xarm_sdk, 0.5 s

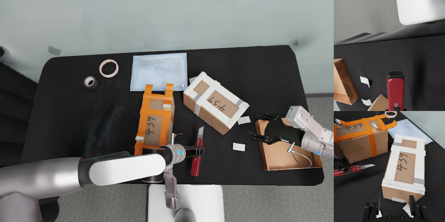R 429 -234 220, 41 71 -57, 87 -50 0, 53. L 361 -52 118, 13 -48 -87, 13 88 -47, 28. Camera 288 -4 863, 28 9 -96, 2 -100 -8
right.set_servo_cartesian([428.9, -234.1, 220.4, -179.8, -55.0, 60.1])
right.set_gripper_position(643)
left.set_servo_cartesian([360.9, -52.4, 118.0, -151.8, 10.0, 176.7])
left.set_gripper_position(336)

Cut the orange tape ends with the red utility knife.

right.set_servo_cartesian([428.9, -234.1, 220.5, -179.6, -55.0, 59.9])
right.set_gripper_position(640)
left.set_servo_cartesian([414.1, -47.2, 193.4, -128.3, -9.7, 206.9])
left.set_gripper_position(0)
